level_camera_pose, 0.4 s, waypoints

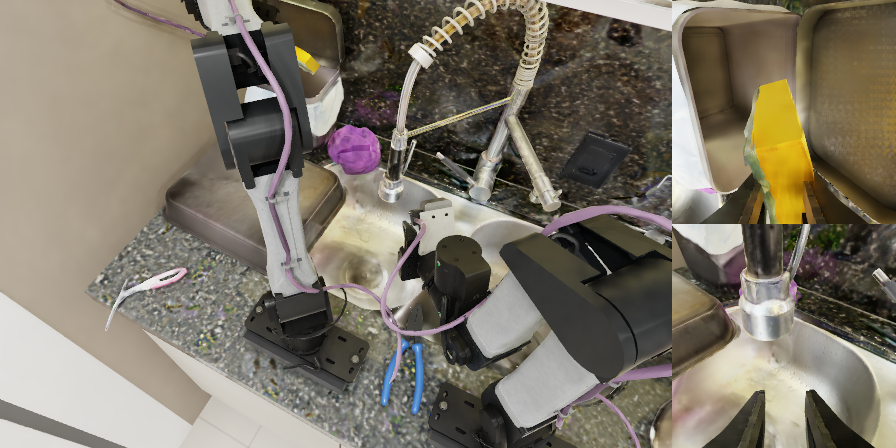R 130 609 422, -20 27 94, 98 0 21, 21. L -114 465 719, 31 71 63, 33 -70 63, 16. Camera 876, 0 82 57, 100 0 0
R533652355480527594598500521021 L471616430531571563533430563016

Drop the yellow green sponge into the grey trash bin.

R533652355480527594598500521020 L471621436533574559533433566000
